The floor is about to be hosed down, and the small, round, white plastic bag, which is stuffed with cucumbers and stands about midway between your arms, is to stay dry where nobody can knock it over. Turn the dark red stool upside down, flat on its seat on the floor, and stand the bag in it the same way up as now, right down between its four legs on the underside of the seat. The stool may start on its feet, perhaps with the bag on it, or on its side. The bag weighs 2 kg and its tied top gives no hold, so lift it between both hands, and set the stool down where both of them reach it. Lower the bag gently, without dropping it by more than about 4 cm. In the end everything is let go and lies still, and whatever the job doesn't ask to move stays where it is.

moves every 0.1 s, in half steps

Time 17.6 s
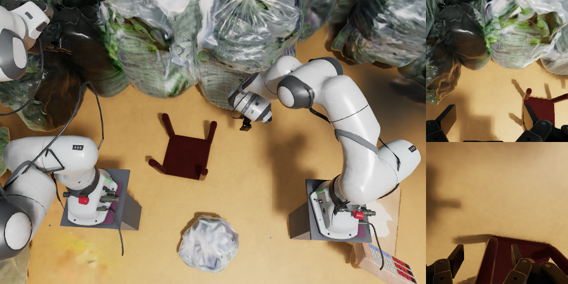C566 R542847434474597499500499400066e578685386 L376690420503588548600499496088e386646269

R498506498
R498504498
hold
hold
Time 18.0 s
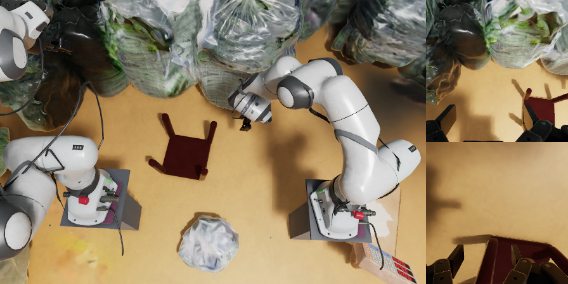C566 R542847434474597499500499400066e578686386 L376690420503588548600499496088e386646269

hold
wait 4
R474512501497504504510
R446526505493510507510
R423540510491514511507
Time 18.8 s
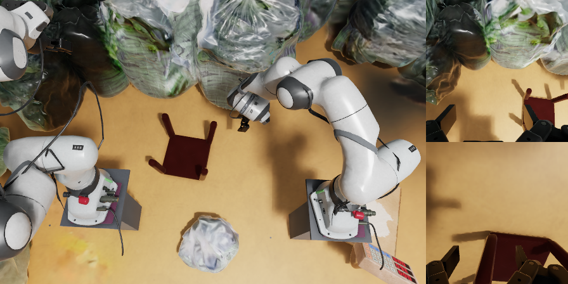C566 R537848434471596497497496400076e577688386 L376690420503588548600499496088e386646269

R413550513491516511500
R409558514491516511500
R409560516491516511500
R410560520493516509500
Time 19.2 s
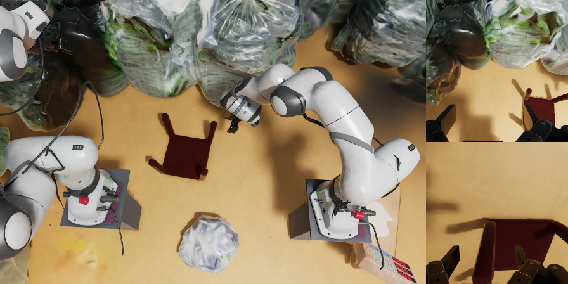C566 R524854434464593494489490401076e574697385 L376690420503588548600499496088e386646269

R410560524495514509500
R411558526497510506500
R409558526499508504500
R424552524
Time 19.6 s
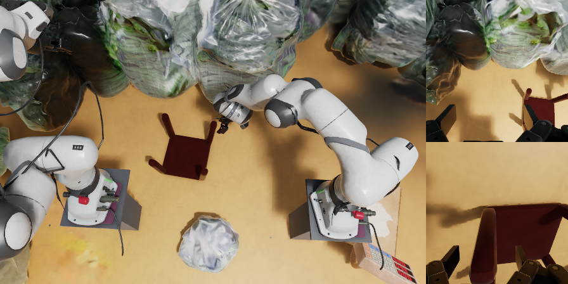C566 R511861436461592493484486402076e571709382 L376690420503588548600499496088e386646269

R436546523
R454536520
R468528518
R482518516504500499460
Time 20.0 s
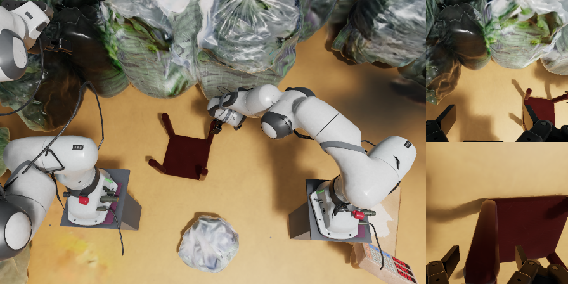C566 R504865438460592494483486402074e569717378 L376690420503588548600499496088e386646269

R490512513502500500460
R495508511502500500460
R499506508502500500460
R501506506502500498460
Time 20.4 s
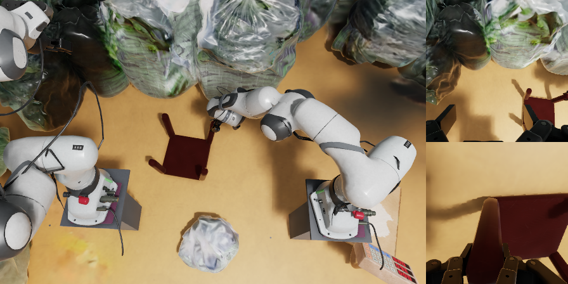C566 R503866439460592495483487402042e569720377 L376690420503588548600499496088e386646269

R501506504502500498460
R501506504500500498460
R501506504500500500460
R501506504502500500460
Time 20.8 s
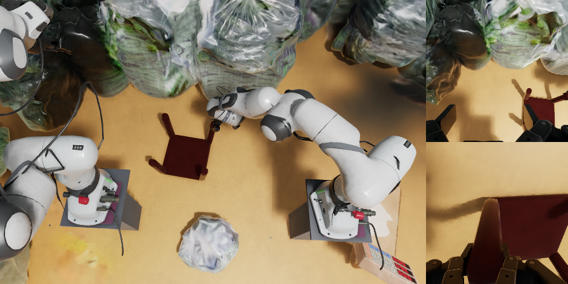C566 R503866439461592494483486402041e569720377 L376690420503588548600499496088e386646269

R500506502
R500506502
R500506502
R500506502
R514500496502498500490
R527496490502496500490
R550496481502488500490
R575496470502480500490
R598496461502474500490
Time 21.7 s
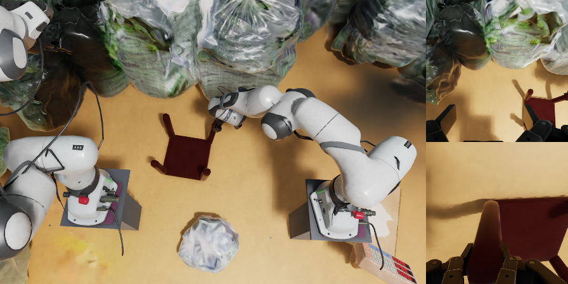C566 R506866438461592493487487402042e570718379 L376690420503588548600499496088e386646269

R609494453500470500490
R608490445500468500490
R601482440500466500490
R592478435500468500490
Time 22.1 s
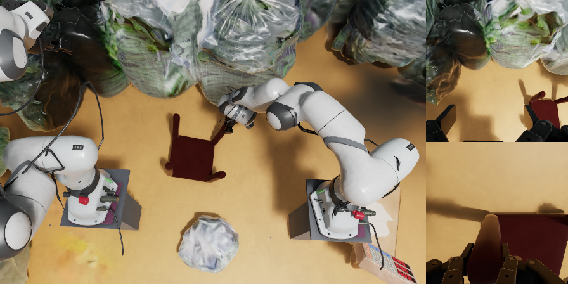C566 R520869436462592489499487401042e574714384 L376690420503588548600499496088e386646269

R586476432500468500490
R569476439498476500490
R555480444498482502490e530446528
R536480453498488502490e523454521
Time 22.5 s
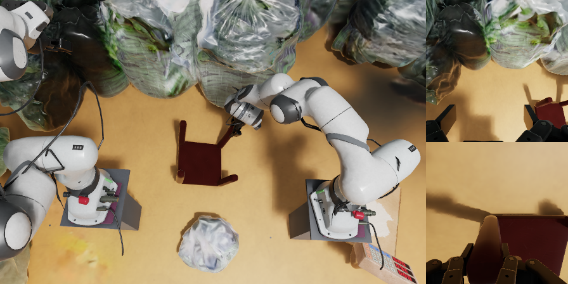C566 R529869432464592485507487401042e577711387 L376690420503588548600499496088e386646269

R523480461500490502490
R517478463500490500490
R514478466500490500490
R512480466500490500490
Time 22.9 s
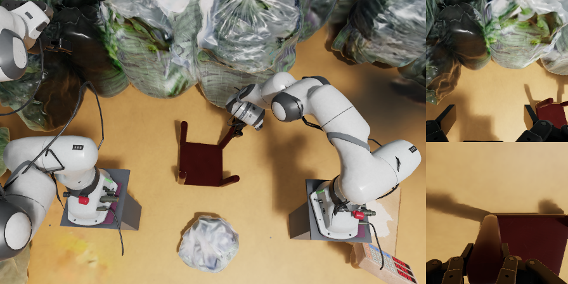C566 R530869431463592485508487401042e579709388 L376690420503588548600499496088e386646269

R512480468500490500490
R512482470500492500490
R514488472498494500490
R519496475
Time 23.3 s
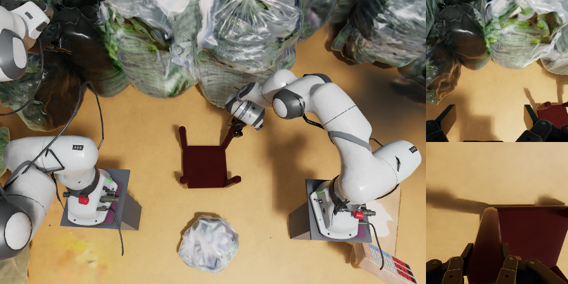C566 R530866429463592485511488401042e579706388 L376690420503588548600499496088e386646269

R517504480
R512508486
R503506494
R496504497
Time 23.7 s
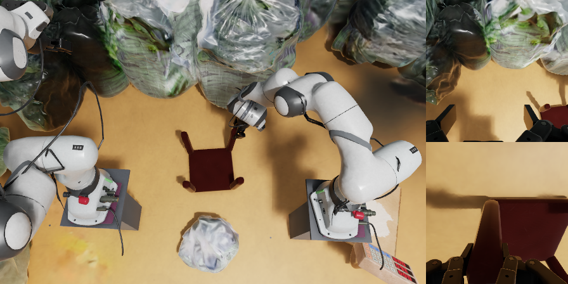C566 R533866427464592484512488402042e580705389 L376690420503588548600499496088e386646269

R492504499
R492502499
R492502499
R492502499
R492502499
R492502499
R492502499
R492502499
R492502499498502500529 L536534485483490492500
R494504501500502500529 L570568469464482485500
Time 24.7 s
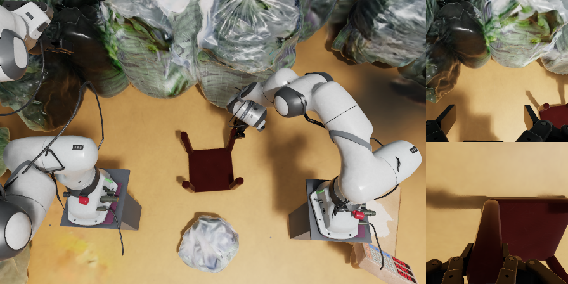C566 R532866427464592483512487402045e580705389 L378692418504589545600497498088e386646269

R496504501500502500529 L603596458448474477500
R503504508502500500521 L621608456440472474500
R510504513502500500512 L625610457436470472500
R512504515 L627610457436468470500
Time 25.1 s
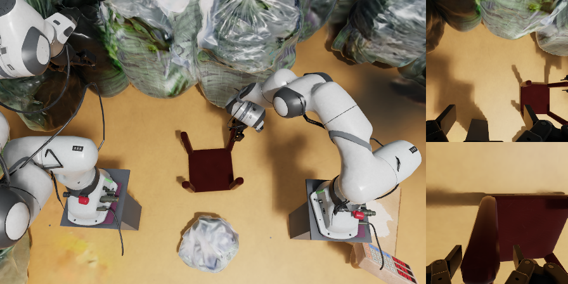C566 R530866426464592483512486402070e579705388 L394709410511597521598486514088e386639277

R524476517 L625606457434468470500
R535446518 L626602459434468470500
R542416513 L628600459434468472500
R549392502498498498500 L628598461432468473500
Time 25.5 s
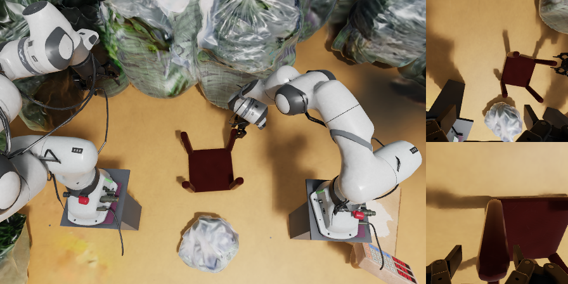C566 R534862430464592485510487401070e580701389 L411725403525597493591479534088e385628292

R553384455493510491518 L630598461432470473500
R555386410486520486518 L630600461432470473500
R555400366481532478515 L628600463432470473500
R558410345480540470505 L629604467432470475500
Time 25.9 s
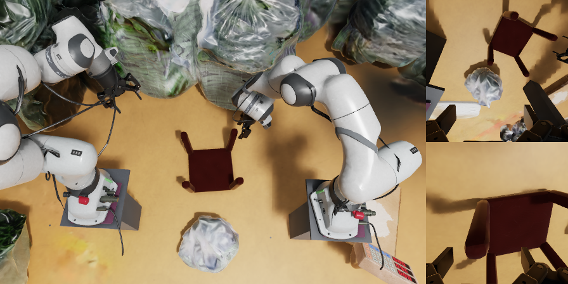C566 R539850422466592482497480402088e580686388 L430740394542585468582480554088e385620315

R557418335481544466500 L627610469434468476500
R555422333481544464500 L627618469435466480500
R553426336483542466500 L618628458440466488500
R554430342484538468500 L610636449445466495500
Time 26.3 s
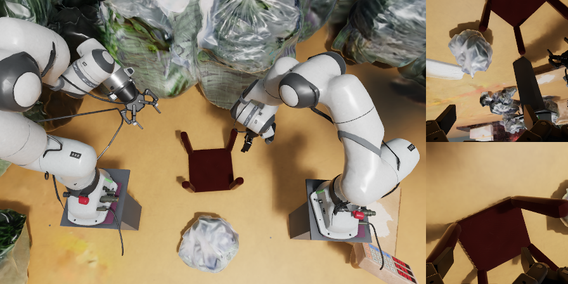C566 R544843398476595478471471409088e575674381 L447756385557566452569493572088e391619343

R550440344486530474500 L592642435453468510500
R548448346489524475500 L579646423460470521500
R544464347491512479500 L559646410468472536500
R541476349492504483500 L544644401476474546500
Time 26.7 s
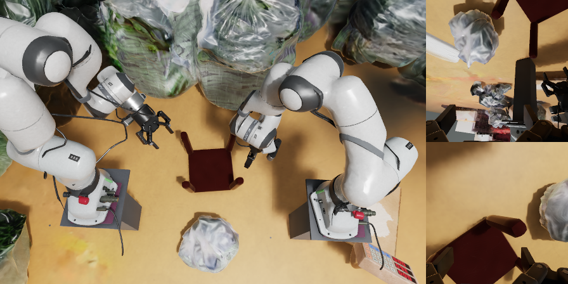C566 R549839374483595473456468416088e572668375 L458777372559562448556515581088e400626363

R533492352494492487500e491502493 L528642393483476555500
R527506355495484491500 L515640387488478560500
R524524360497472496500 L505642386492480566500
R522542362498464500500 L499644387497480567500
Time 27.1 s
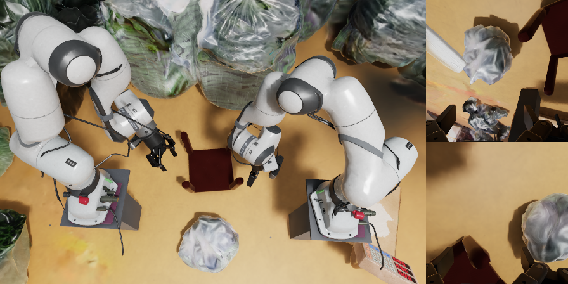C566 R551839351487594467458465416088e568671373 L460797355544574449540535585088e415634371

R521556366498456502500 L496650394503482566500
R513564369500452502500 L497658398507484568500
R507570368501452506500 L495666400513486567500
R503572369501454508500 L493672402517486566500
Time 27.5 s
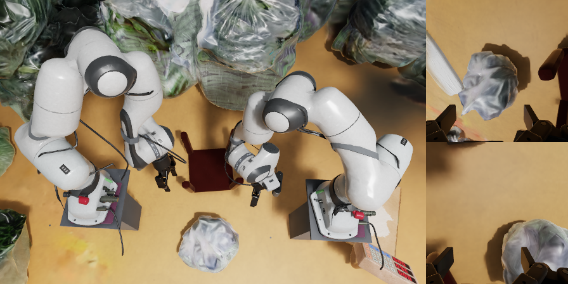C566 R553847329492593463475462411088e557679363 L460816338522586454521542588088e435649372

R499576373502460514500 L489676403518488562500
R494578378502466518500 L485678405519490556500
R490580390505474524500 L482676410517494540500
R487582401505480526500 L481676416518496528500
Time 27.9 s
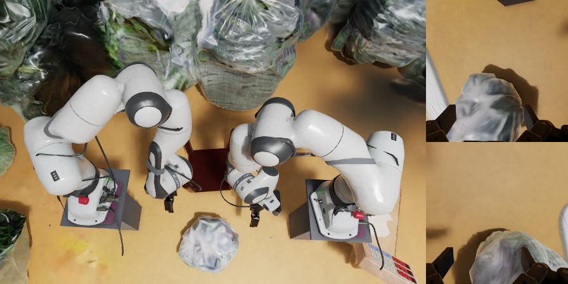C566 R550857309488591461490460409088e546689344 L458838321502591459508540591088e456672362

R482584412508488531500 L480668426518498512500
R479584418508494533500 L486658427514502496500
R474586425509502537500 L491648429511506478500
R472586429507506539500 L495640430508510469500
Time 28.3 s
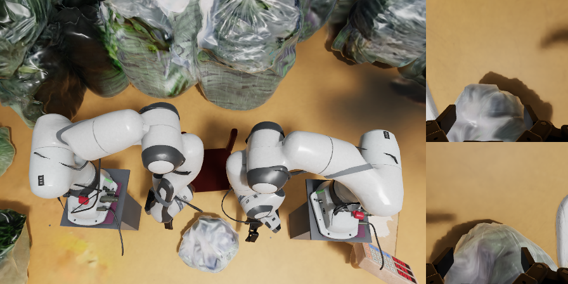C566 R544868294469588463496460408088e542699330 L456860306505592462507537592088e466691339

R486564455508504527500 L495636430506512457500
R503544479506500515500 L495634430504512451500
R510524499507496505500 L493598461505510463500
R509508507506494501500 L493566491507508479500
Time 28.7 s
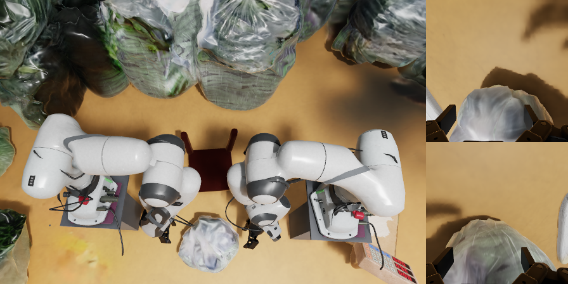C566 R542875290460585465497461408088e542707325 L454876294523589461518536592088e467705322

R509502505504494499500 L502534512507504491500
R512500500504494499500 L513514519507502495500
R514498500502494498500 L515504518505502495500
R514498498 L508502515506502497500
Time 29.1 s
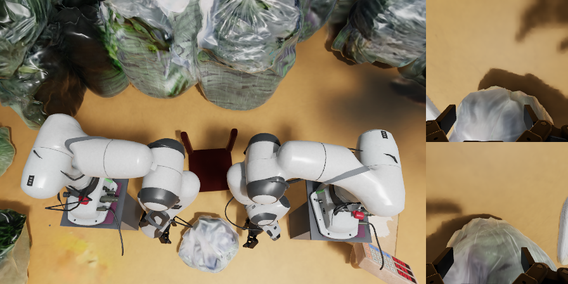C566 R541875290460585466499462407088e542707325 L456878294525589462521534592088e466708320

R514498498 L500502512
R512498498 L497500506
R508498499 L496500503
R504498497 L494500501
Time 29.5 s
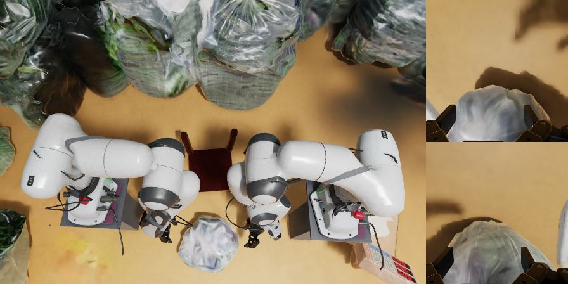C566 R543875291461586466499463407088e542707325 L456879295526589463521532592088e466708321

L494500501
L494500501
L494500501
R498498498 L496500501
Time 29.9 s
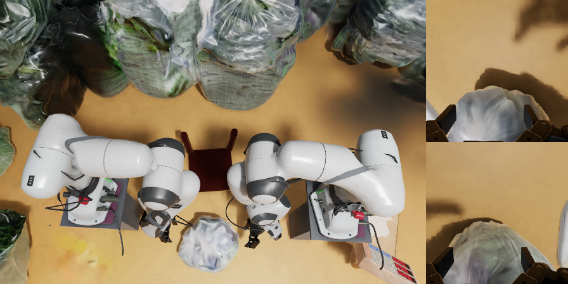C566 R543875290461586466499463407088e542707325 L456879296525589463521532592088e466708321

hold
hold
hold
hold
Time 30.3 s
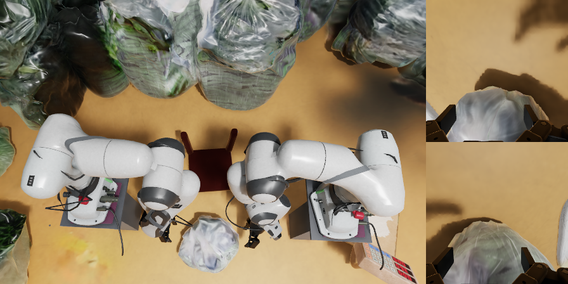C566 R543875290461585465499462407088e542708326 L455879296525590463521532592088e466709321

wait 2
R492538485501502508500 L506538481499500492500
R486576470502502516500 L511576464498500486500
R478610458503502522500 L520608453497498480500
R480634454505504524500 L523630448497500476500
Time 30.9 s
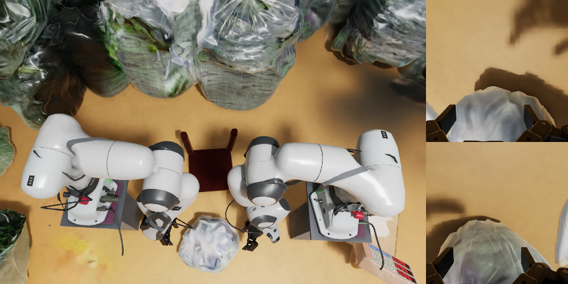C566 R540881287456583465501462408088e543714324 L457885292530588463522532592088e465715320

R481618464505504520500e534630479 L525612458499500480500
R477594475504502516500e531604492 L528588470500502484500
R466566490504504514500 L536558479500502486500e477562493
R458546502504504512500 L546538484498502488500e484542500
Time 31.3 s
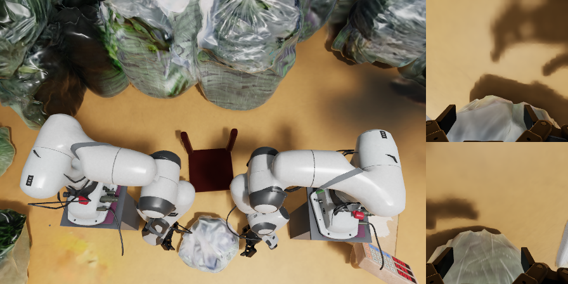C566 R538893282451580465504462407088e546726322 L460897288536586462524530592088e461727318

R459530507503504510500 L549524488499500490500
R465524507503504506500 L545518492499500494500
R470520504e510522513 L539514493
R474518503e508520515 L536512495
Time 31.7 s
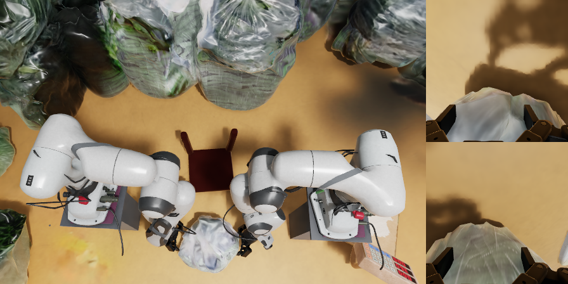C566 R532894282449579466504463407088e547728323 L466898287538584463525530592088e461729318

R456512504503502506500 L548506494499500496500
R436506504503502510500 L558502492499500492500e500508514
R416500503502502516500 L570496493499502490500e500506518
R393494502503500520500 L591492490498502486500
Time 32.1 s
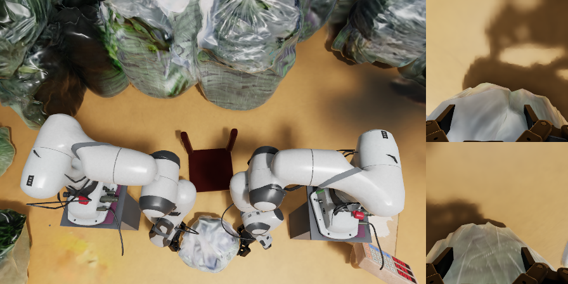C566 R532895283451581467503464407088e547729324 L468898287538585463524529593088e461729319

R371488503501502524500e506510511 L614488489497502480500
R349484506502502528500e506510513 L636482488497502476500
R351482505502504528500 L634482488495502476500
R351482505500506530500 L634482488495502474500
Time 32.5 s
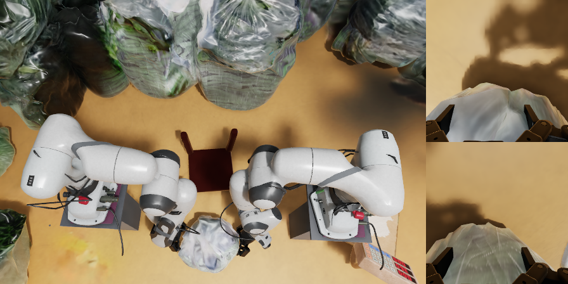C566 R531895283453581466505464407088e547729326 L469898287537586464525528593088e461729320

R353482505500506530500 L634482488495500474500
R353482505500506530500 L632482489495500474500
R353482505500506530500 L632482489495500474500
R353482505500506530500 L632482489495500474500
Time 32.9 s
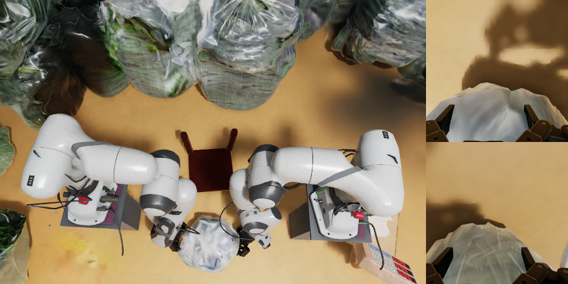C566 R531895283453581466505464407088e547729326 L469898287537586464525528593088e461729320

R353482505500506532500 L632482489495500474500
R353482505500506532500 L632482489495500474500
R353472505500508530500 L632472489495498474500
R353462505498510531500 L634462488493496477500
R349450506498510531500 L638452488493496477500
R345440506498512529500 L642440487493496477500
R340428507498512531500 L646428489493496477500
R336418508498510531500 L652418488493496477500e523440525
R338402509498510531500 L655402486493496475500e528424527
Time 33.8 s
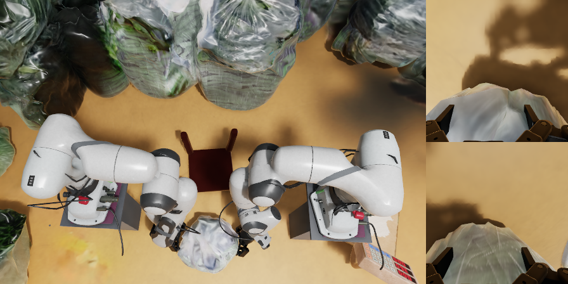C566 R530894282452581466503463407088e547728327 L468898287535587464524528593088e461728321

R340388509500508530500 L660388487490496473500
R344376510500508528500 L664376488490494471500
R346370512500508530500e476400533 L666370488492494471500
R346382512500510530500e480414529 L666382490492494469500
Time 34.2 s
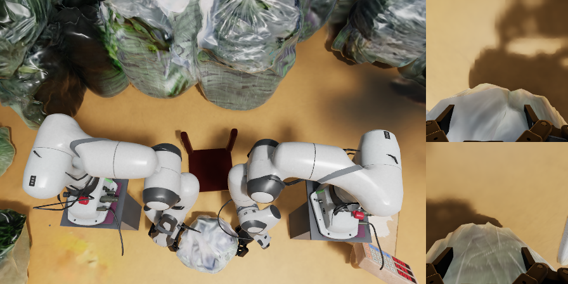C566 R529888282453581465503462407088e546724329 L467892287534587464524529593088e463723323

R348398512500510530500 L668398490492494469500
R349414514502510532500 L668412492492494469500
R349424514502510532500 L668422492492494469500
R347428514502510532500 L668428490492494469500
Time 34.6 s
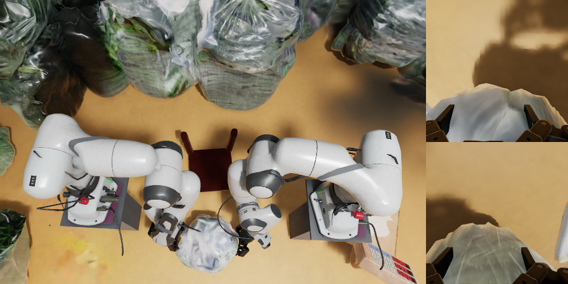C566 R529885282453581465503462407088e545721332 L467889287533587464525529592088e464720324

R346430512502510532500 L666428490492494469500
R346430512502510532500 L666428490492494469500
R346430512502510532500 L666428490492494469500
R345400518502510532500 L669400496492494469500
R342372523502510532500 L671372500492494469500
R340346529500510532500 L674344505492494469500
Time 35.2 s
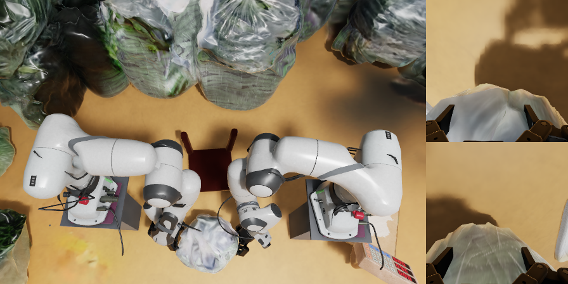C566 R529882283454582465503463407088e545718333 L467886287533587464525529592088e465717325

R339328533500510532500 L677326509492494467500
R338304543500510532500 L678302519492492467500
R339284549502510534500e505314552 L681284527492492467500
R338268558502510534500e517298552 L680266533491492465500
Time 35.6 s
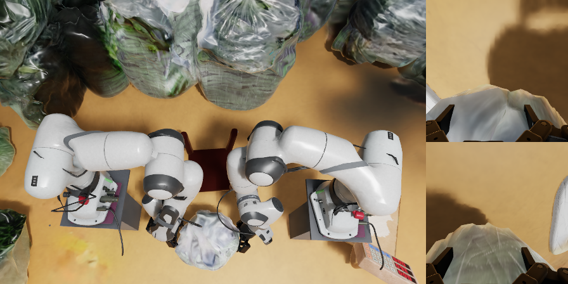C566 R529867286455582465503462408088e544704338 L467871290532588464524529592088e467702328

R339258562503510536500 L680256537491492465500
R337254566503510536500 L681250541491492463500
R337252566503510538500 L681248543491492463500
R335252568501510538500 L681248545489492461500
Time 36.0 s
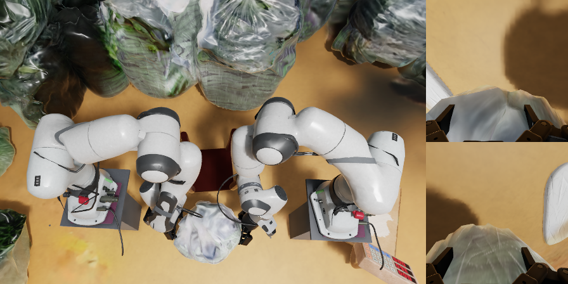C566 R530846293457583465503463407088e548682346 L467850297530588464525529592088e465681334

R336254570501510540500 L681248545489490461500
R334266590499510540500e593294490 L682260565489488461500
R333278609499510540500e603308486 L682272583489488461500
R330310635499510540500 L682306609489486459500
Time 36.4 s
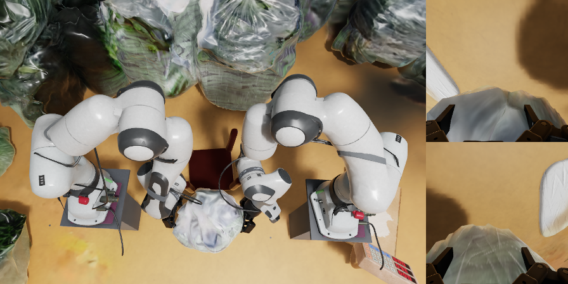C566 R531826304458584465504463407088e557662351 L468830308529589464524530592088e457661343

R329338654499510540500 L682334629491486459500
R328370666498510543500 L683366645491484459500
R327394674498510543500 L682390654493484459500
R326410676498508543500 L682406658493484459500
